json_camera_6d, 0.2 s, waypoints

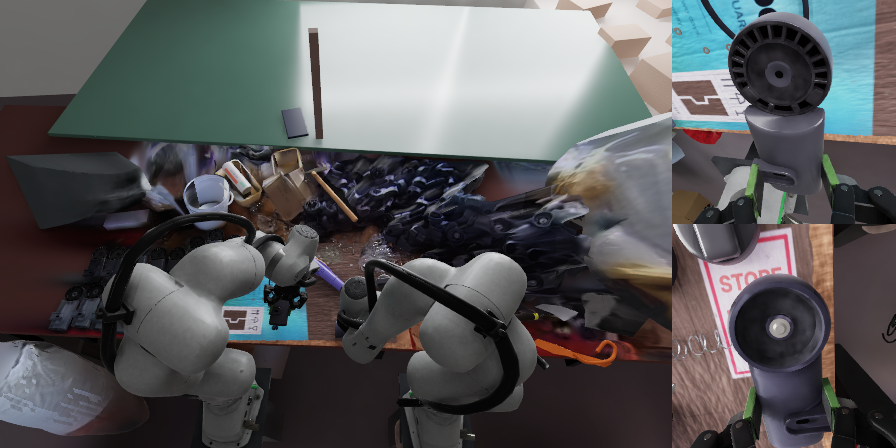R 58 355 1230, 1 55 83, -4 83 -55, 57. L -183 283 1191, -30 77 57, 95 22 20, 56. Camera 1260, -1 -55 -83
{"right": {"position": [0.058, 0.355, 1.230], "rotation": [0.999, 0.027, -0.026, -0.037, 0.834, -0.550], "gripper": 0.057}, "left": {"position": [-0.183, 0.283, 1.191], "rotation": [-0.027, -0.599, 0.800, 0.953, 0.225, 0.201], "gripper": 0.056}}

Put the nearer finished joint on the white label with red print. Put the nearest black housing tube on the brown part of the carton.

{"right": {"position": [0.059, 0.357, 1.237], "rotation": [0.999, 0.023, -0.029, -0.035, 0.833, -0.553], "gripper": 0.016}, "left": {"position": [-0.171, 0.281, 1.190], "rotation": [-0.030, -0.597, 0.801, 0.953, 0.223, 0.203], "gripper": 0.016}}
